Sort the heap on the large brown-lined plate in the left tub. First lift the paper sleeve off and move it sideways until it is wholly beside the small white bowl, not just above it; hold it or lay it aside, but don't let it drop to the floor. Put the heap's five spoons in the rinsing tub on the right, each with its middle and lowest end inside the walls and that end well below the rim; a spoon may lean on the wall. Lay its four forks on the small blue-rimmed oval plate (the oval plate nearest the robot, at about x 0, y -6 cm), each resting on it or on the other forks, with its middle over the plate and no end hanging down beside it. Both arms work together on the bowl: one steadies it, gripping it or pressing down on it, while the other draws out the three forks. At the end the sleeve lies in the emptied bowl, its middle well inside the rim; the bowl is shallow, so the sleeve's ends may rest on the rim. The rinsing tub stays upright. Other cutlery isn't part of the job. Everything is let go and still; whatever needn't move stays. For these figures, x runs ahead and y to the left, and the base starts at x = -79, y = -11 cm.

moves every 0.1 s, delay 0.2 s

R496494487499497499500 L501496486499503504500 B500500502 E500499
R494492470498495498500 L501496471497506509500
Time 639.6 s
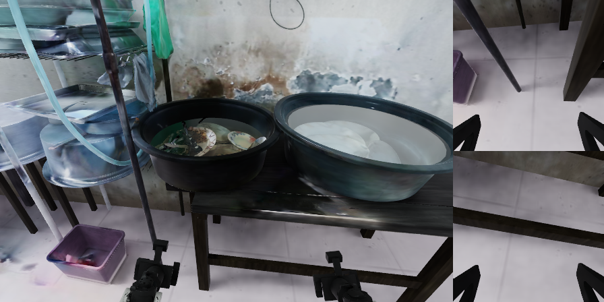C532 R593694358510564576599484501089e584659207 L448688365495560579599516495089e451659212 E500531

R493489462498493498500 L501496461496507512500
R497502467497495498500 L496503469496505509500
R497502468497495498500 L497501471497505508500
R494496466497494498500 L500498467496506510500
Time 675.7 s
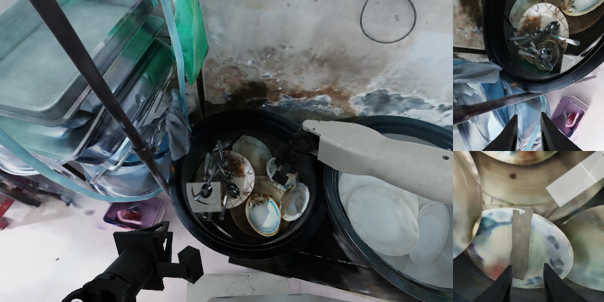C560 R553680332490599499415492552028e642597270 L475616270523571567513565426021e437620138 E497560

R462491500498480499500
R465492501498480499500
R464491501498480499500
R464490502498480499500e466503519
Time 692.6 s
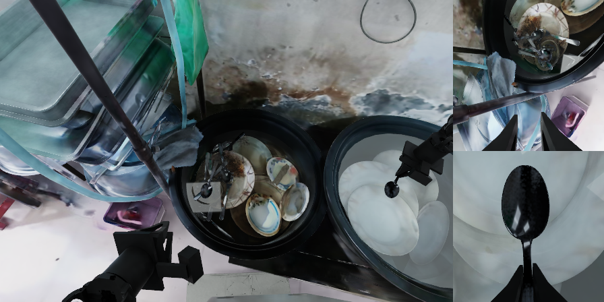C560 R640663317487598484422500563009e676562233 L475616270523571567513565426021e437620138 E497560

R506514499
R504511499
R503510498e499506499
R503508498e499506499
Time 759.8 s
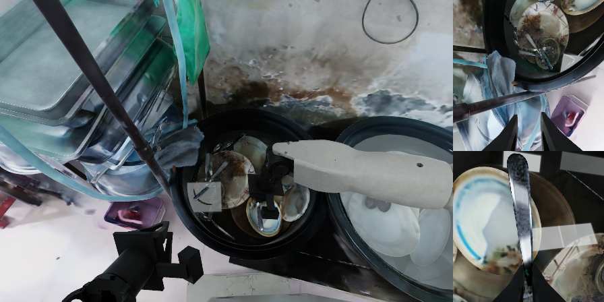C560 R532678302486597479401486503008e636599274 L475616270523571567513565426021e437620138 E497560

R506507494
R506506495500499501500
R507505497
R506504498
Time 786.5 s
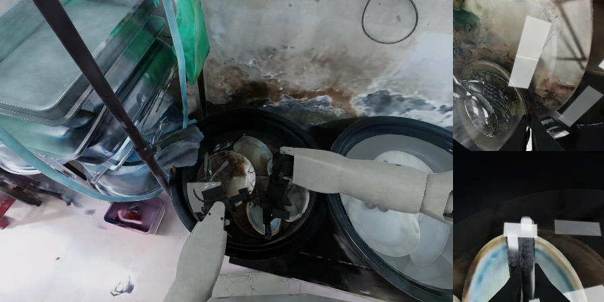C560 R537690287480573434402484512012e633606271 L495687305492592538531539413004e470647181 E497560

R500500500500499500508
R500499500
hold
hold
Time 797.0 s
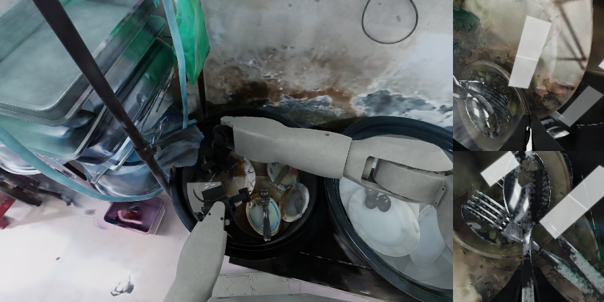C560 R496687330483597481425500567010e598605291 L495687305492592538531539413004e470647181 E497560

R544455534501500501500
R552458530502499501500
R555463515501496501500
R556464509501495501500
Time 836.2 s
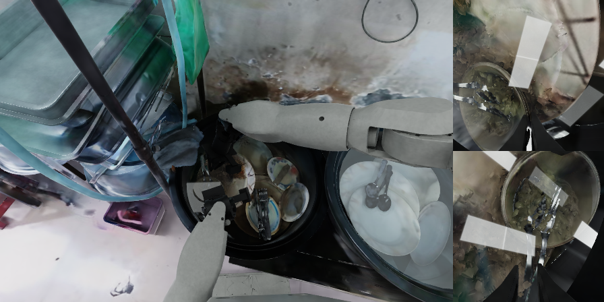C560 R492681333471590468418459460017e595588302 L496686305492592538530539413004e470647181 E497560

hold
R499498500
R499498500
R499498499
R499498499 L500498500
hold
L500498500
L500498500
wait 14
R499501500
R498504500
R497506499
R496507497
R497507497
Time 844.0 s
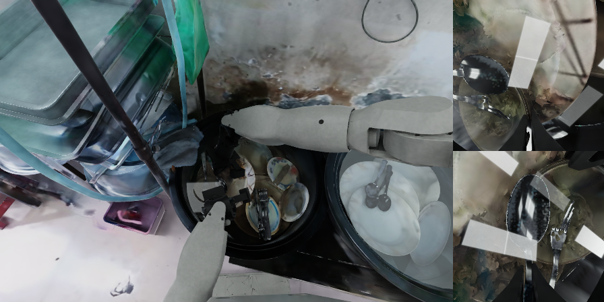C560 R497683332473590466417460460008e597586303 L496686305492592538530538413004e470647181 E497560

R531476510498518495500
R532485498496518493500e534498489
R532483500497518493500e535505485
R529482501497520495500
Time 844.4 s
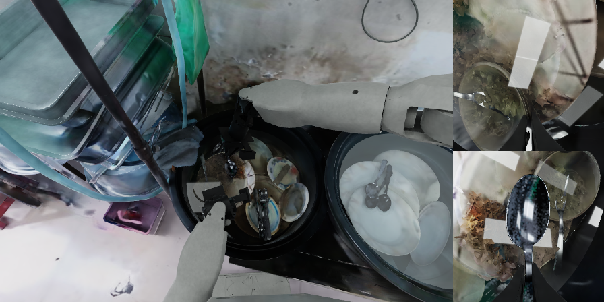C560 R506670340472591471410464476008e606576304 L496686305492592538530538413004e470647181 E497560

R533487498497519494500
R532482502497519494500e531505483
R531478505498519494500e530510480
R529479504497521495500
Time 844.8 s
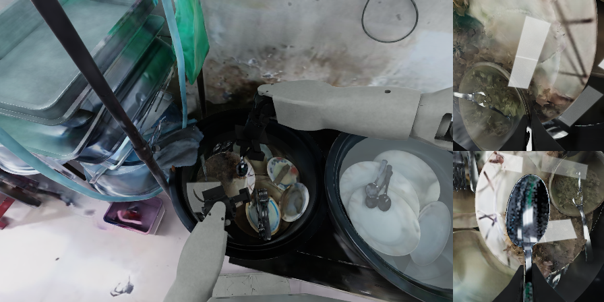C560 R520665339476593474403476504008e619577299 L496686305492592538530538413004e470647181 E497560

R534489496496520493500
R531489497497517494500e523505483
R524485501498514495500e518507484
R517489501498512497500
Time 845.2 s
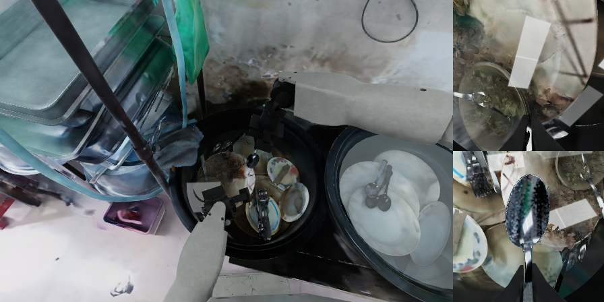C560 R529657341477595478406484528008e628577293 L496686305492592538530538413004e470647181 E497560

R513500496498507497500
R508495499499506499500
R508493500499506499500
R509492500499506499500e507501494
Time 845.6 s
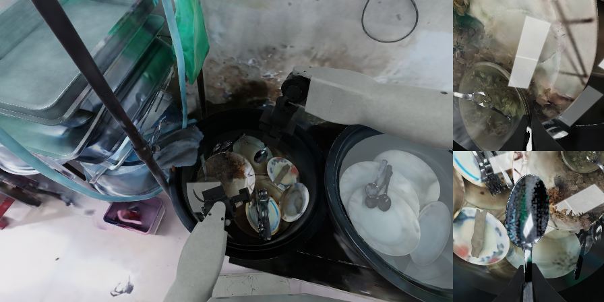C560 R538653341479596479411490544008e634579289 L496686305492592538530538413004e470647181 E497560

R509493501500505499500e506502494
R506494501500505499500
R507497499499505498500
R507496500499504499500
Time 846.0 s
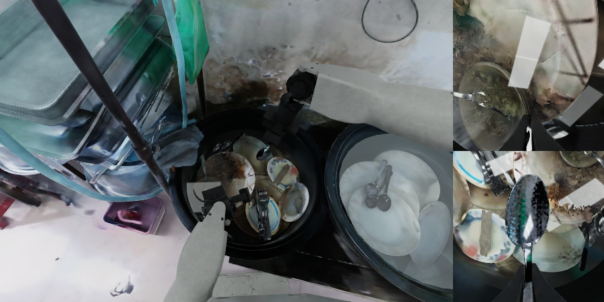C560 R540650341479596480414492551008e636579287 L496686305492592538530538413004e470647181 E497560

R506495501500503499500
R504496501
R501497500
R499498500
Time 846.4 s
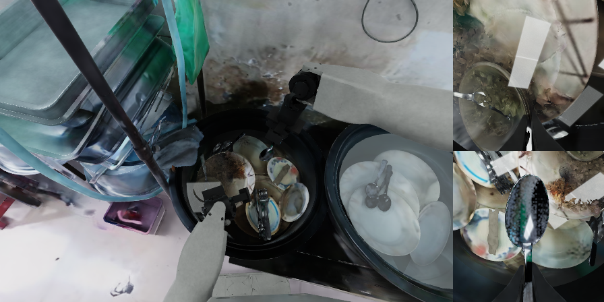C560 R543650341481596480416495555008e637579286 L496686305492592538530538413004e470647181 E497560

R499498500
R500498501
R500497501
R500498501
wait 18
R514496496
R528494492500501499500
R539494490
R541494491500502498500
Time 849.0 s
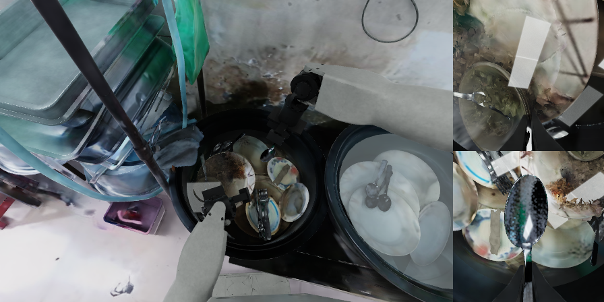C560 R545650340481596480417495555008e639578285 L496686305492592538531538413004e470647181 E497560

R540494490
R537493489501501498500
R538493490
R539493490500501498500
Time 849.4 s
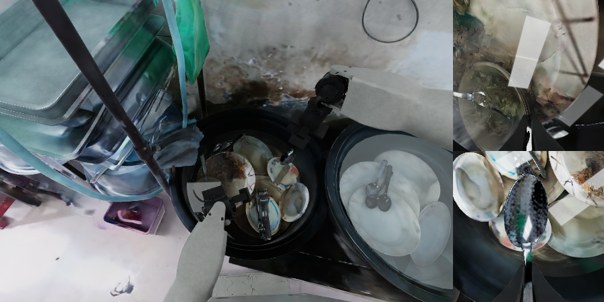C560 R558648336481596480418496557008e648575277 L496686305492592538531538413004e470647181 E497560

R538494490e522494474
R538495490501501498500e521494473
R538495491
R539498488500501498500
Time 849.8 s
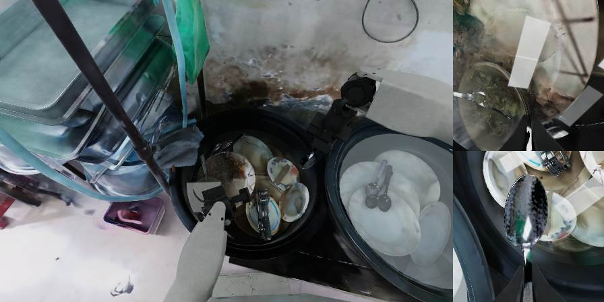C560 R573645332483597482419497558008e658571267 L496686305492592538531538413004e470647181 E497560

R540498491
R539497493500501499500
R538497494500501499500
R539498494
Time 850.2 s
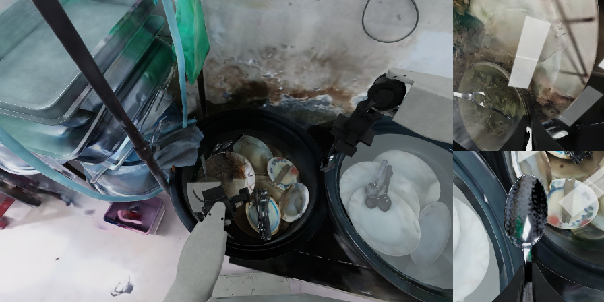C560 R585644329484597483420497559008e664569259 L496686305492592538531538413004e470647181 E497560

R539499495500501499500
R539500496
R540502497501501498500
R540504497
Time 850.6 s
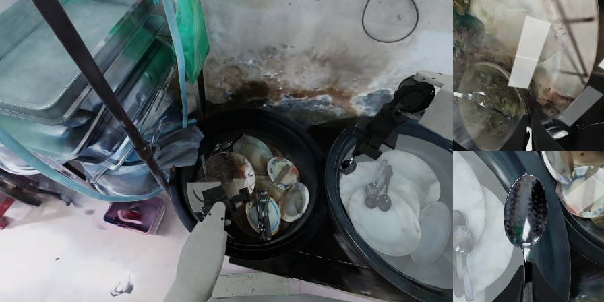C560 R599643327484597483420498560008e669565250 L496686305492592538531538413004e470647181 E497560

R539505497
R537512497499501499500
R534519496
R530523495500501499500
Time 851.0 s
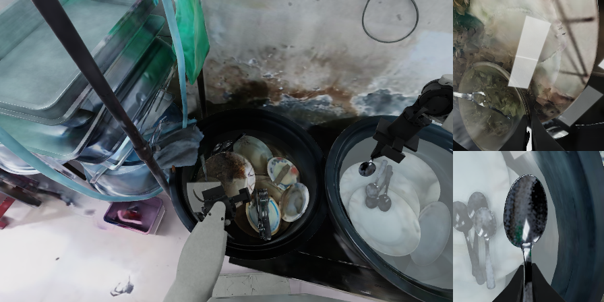C560 R615645326485598484421498561008e673563243 L496686305492592538531538413004e470647181 E497560

R524528494
R520531495
R515531494e498512499
R509520495e498510499
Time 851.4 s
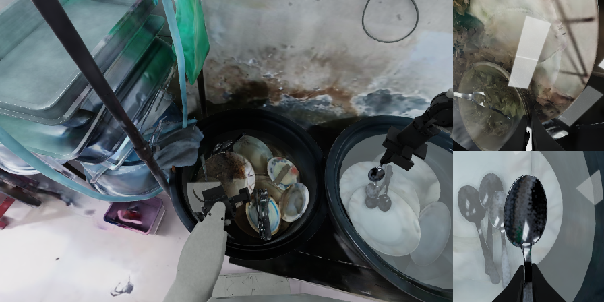C560 R626655325486598485422498562008e674563239 L496686305492592538531538413004e470647181 E497560

R505519496
R504521494
R504517497
R504513498
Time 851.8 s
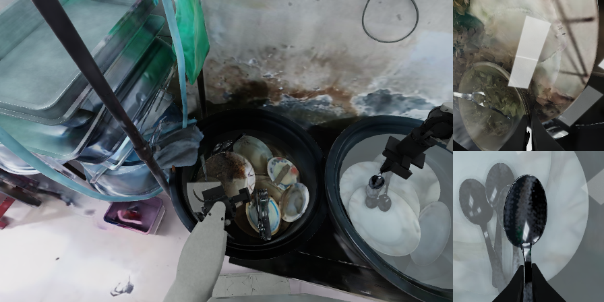C560 R630663323486598484422499563008e674566238 L496686305492592538531538413004e470647181 E497560

R502510499
R502508499
R501507499
R501508498
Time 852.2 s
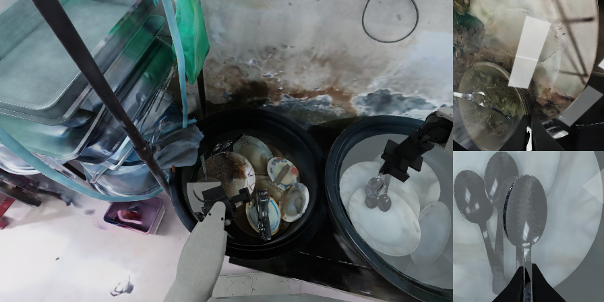C560 R632668323486598485422499563008e673567239 L496686305492592538531538413004e470647181 E497560

R501508498
R501507498
R500504499499499500523
R499502499499499500523
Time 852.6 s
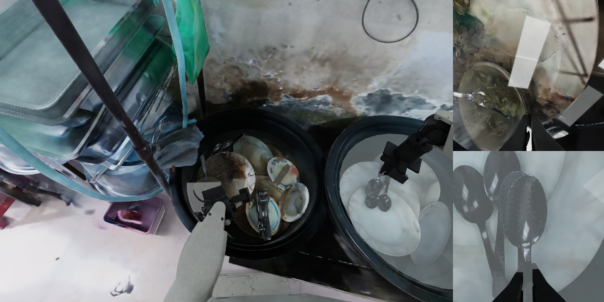C560 R633671323486598485422498563008e673568239 L496686305492592538531538413004e470647181 E497560

R498500499499499500516
R498499499
hold
hold
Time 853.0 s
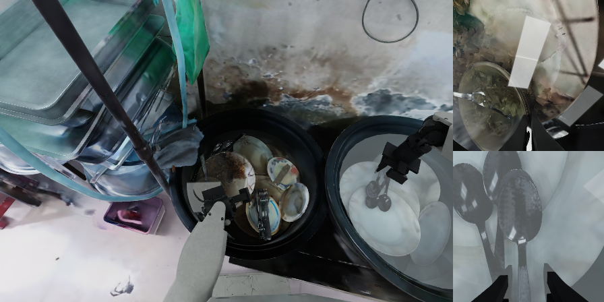C560 R634672323486598485422499563029e672569240 L496686305492592538531538413004e470647181 E497560

hold
hold
hold
hold
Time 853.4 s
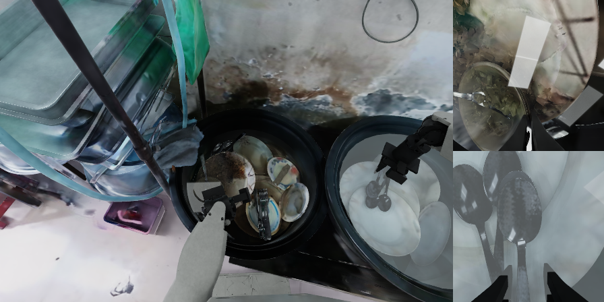C560 R633672323486598484422499562029e672569240 L496686305492592538531538413004e470647181 E497560

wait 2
R493478502
R485456504
R475445505
R477438513503501500500
R468451508502497503500
R458463503501493506500
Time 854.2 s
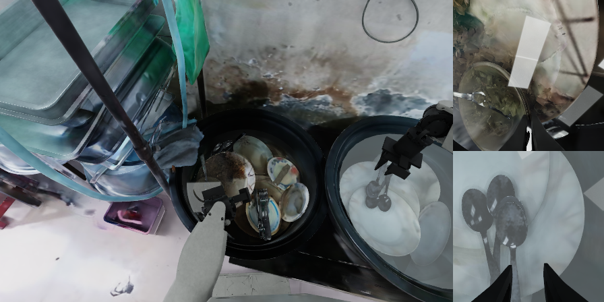C560 R626659322487597481421501561029e673566240 L496686305492592538531538413004e470647181 E497560

R456479501501491508500
R457492499500491508500
R458498498500491508500
R473498499500495505500
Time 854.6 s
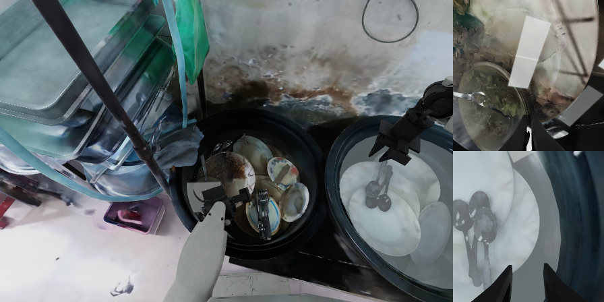C560 R613646325481597482416494555029e673564242 L496686305492592538531538413004e470647181 E497560

R473499499500495505500e494510507
R468500499500493506500e492513510
R462503496499491507500
R473505494498494505500
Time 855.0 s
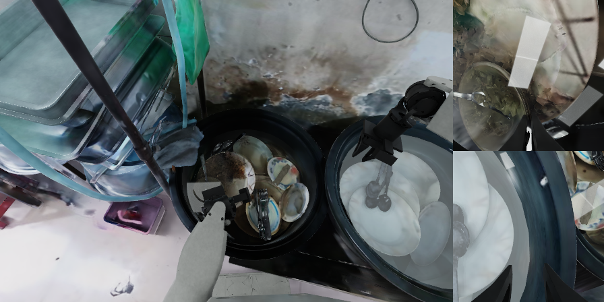C560 R601645325475595481413487547029e670568246 L496686305492592538531538413004e470647181 E497560

R471501499499495506500
R468502500500493506500
R463503500500492507500
R471502500500495505500
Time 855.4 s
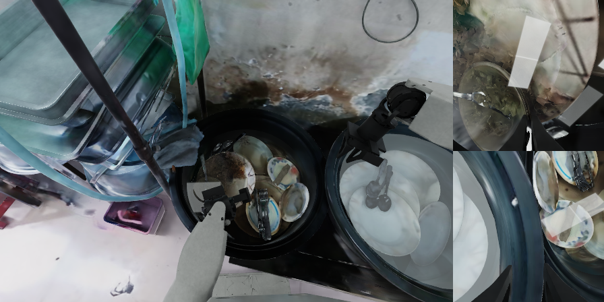C560 R590647324471593477410481539029e667572251 L496686305492592538530538413004e470647181 E497560

R472503500500495505494
R469504501500495505494
R464506502499494505489
R472503500499496504493
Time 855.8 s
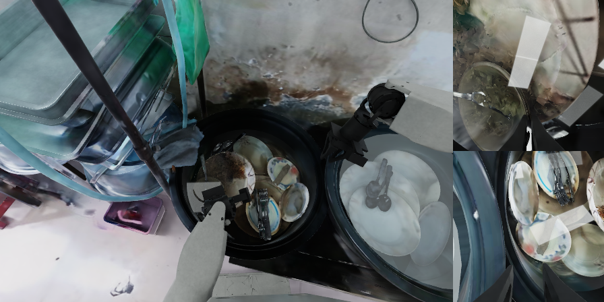C560 R578648325466590475409474531025e663576256 L496686305492592538531538413004e470647181 E497560

R471504501500496504500
R470506503500496504500
R465509504500496504500
R471505501500497503500e484514510
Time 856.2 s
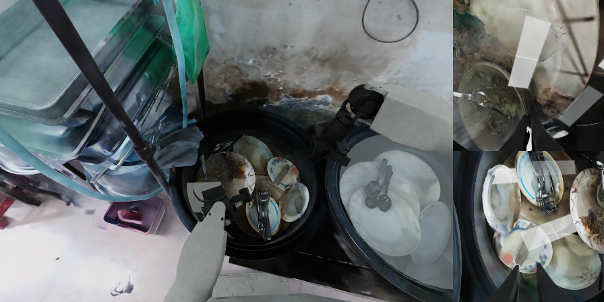C560 R568650325463589472408470526016e659579261 L496686305492592538531538413004e470647181 E497560

R472505501500497503500e484515510
R471509503499496503500
R466511505499496504500
R472505503500497504500
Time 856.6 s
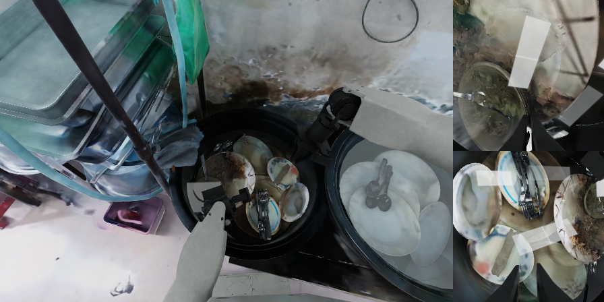C560 R557653326461587470408466522016e653585266 L496686305492592538531538413004e470647181 E497560

R472504502500497504500
R471508504500496503500
R466511507500496504500
R471505502500497504500
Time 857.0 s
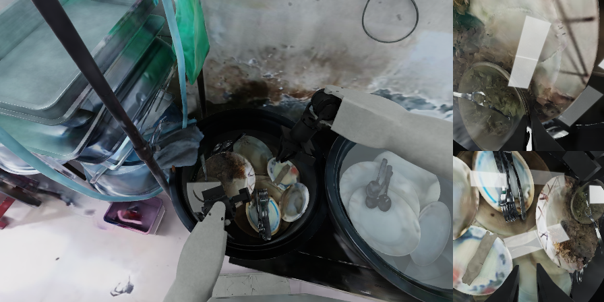C560 R546656328458585468409462517016e646590272 L496686305492592538531538413004e470647181 E497560

R472506500499497503500
R471508504500496503500
R466512507500496504500
R472506501499497503500
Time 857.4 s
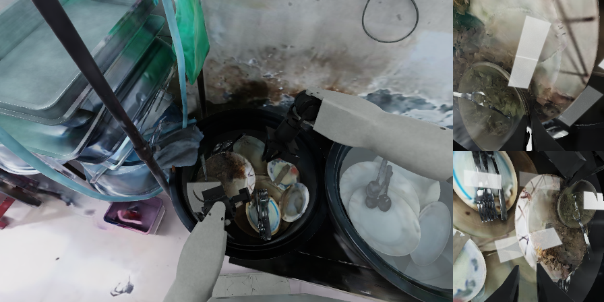C560 R535661331457584466410459513016e637595277 L496686305492592538531538413004e470647181 E497560

R471506500499497503500
R470507504500496504500
R465510507500496504500
R473505501500497503500
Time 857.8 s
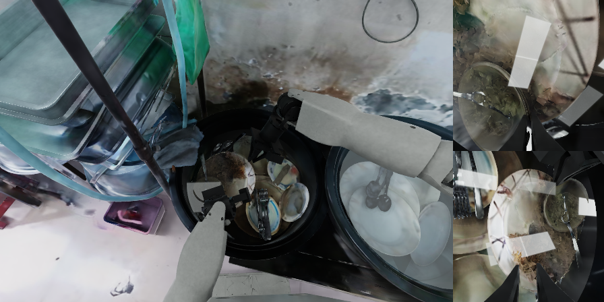C560 R524665333455582463411455508016e628599281 L496686305492592538531538413004e470647181 E497560

R471504501500497504500e478500511
R469507504499496504500e474500513
R468513508500496502500
R472502505500497503500
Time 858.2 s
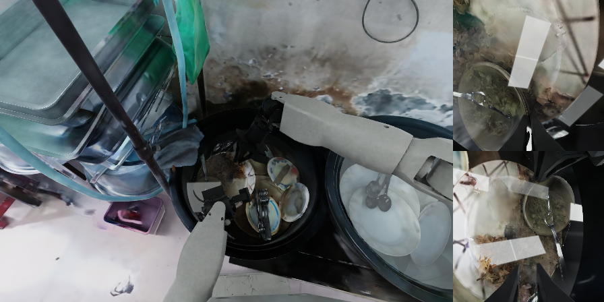C560 R513669333453579460413451504016e618602285 L496686305492592538531538413004e470647181 E497560

R469501501500497504500
R469506504500497504500
R472508511501496502500e468437548
R474497514502497503500e470440543
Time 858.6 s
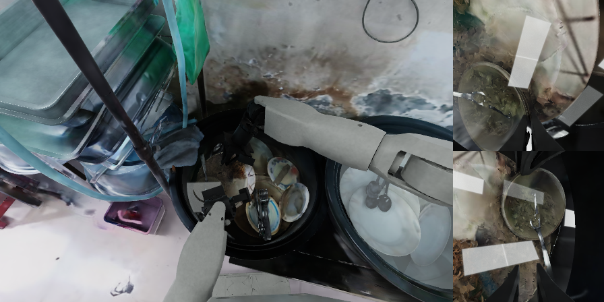C560 R502674333452576457415447501016e608602290 L496686305492592538531538413004e470647181 E497560

R475499512503498503500e471460530
R478503509502499502500e475480516
R484507504
R486508498
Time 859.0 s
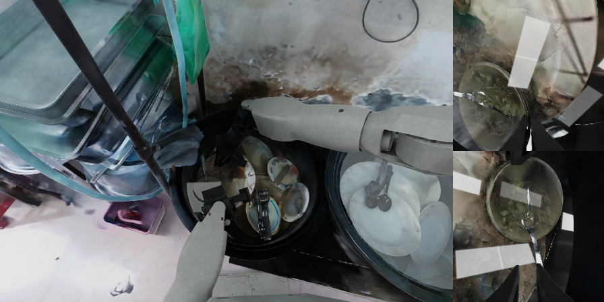C560 R496677335452576456416446498016e602590299 L496686305492592538531538413004e470647181 E497560

R493515492
R495513493
R495509497e496512493
R494507498501500501500e495512493
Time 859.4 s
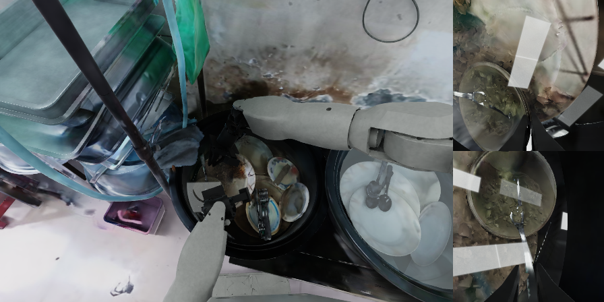C560 R491678335452576456416445497016e597590301 L496686305492592538531538413004e470647181 E497560

R494507497
R495508496
R496505498
R498502500
